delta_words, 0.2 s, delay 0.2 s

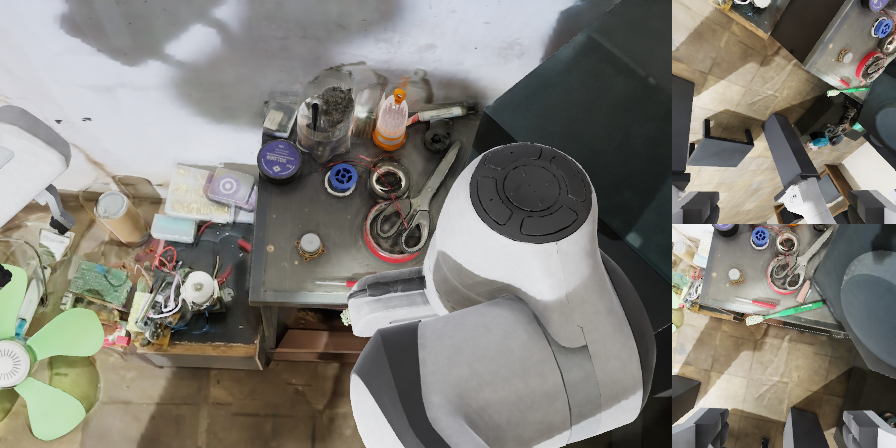R 112 675 176, 0 100 1, 99 0 15, 64. L -294 680 241, 60 68 -42, 77 -35 53, 71. Camera 959, 0 93 36, 100 0 0

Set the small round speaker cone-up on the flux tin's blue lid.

R left 42 down 42 away 37 tipnear 1 ccw 4 close 7 L right 6 down 19 away 19 tipnear 9 ccw 6 tipright 7 close 3
